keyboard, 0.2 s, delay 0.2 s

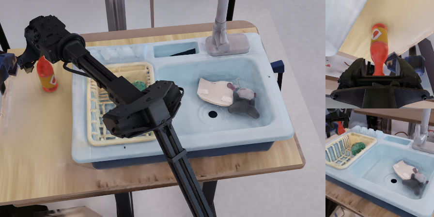R -248 661 615, -31 87 37, -75 1 -66, 55. Camera 722, 0 80 60, 100 0 0

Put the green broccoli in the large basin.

> d7 r21 s3 k1 l1
